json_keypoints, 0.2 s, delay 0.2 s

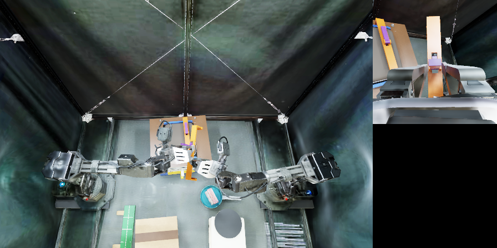R 53 -21 358, 56 67 -49, -10 64 76, 6. L 101 -14 374, 58 -64 -51, -27 -74 62, 20. Camera -223 18 1238, 45 -2 -90, 0 -100 2
{"right": {"points": [-13.6, -100.8, 417.0, 54.7, -29.3, 347.9, 52.2, -12.7, 367.5]}, "left": {"points": [31.1, 62.5, 435.5, 95.5, -28.4, 386.7, 106.3, 1.1, 362.2]}}

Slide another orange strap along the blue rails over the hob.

{"right": {"points": [-14.0, -100.9, 416.7, 55.1, -34.8, 341.3, 51.0, -7.4, 373.5]}, "left": {"points": [31.1, 62.6, 436.1, 98.1, -21.0, 381.2, 103.5, -6.2, 368.9]}}
